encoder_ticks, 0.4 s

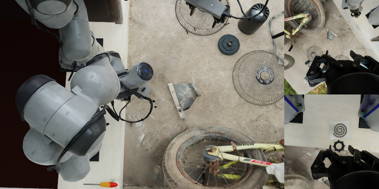R joints 21 3 32 -163 27 151 22, 151 44 197, -33 -1 -95, -7 100 1, 72. L joints 11 -13 0 -124 -16 107 -40, 472 244 513, -1 -28 -96, -82 55 -15, 88. Camera 245 -194 1438, 1 17 -99, 100 1 1
2283,2084,2408,192,2359,3766,2300,72,2173,1904,2051,640,1869,3260,1598,88

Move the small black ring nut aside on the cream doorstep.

2286,2092,2408,190,2354,3774,2302,72,2173,1904,2051,640,1869,3260,1598,88
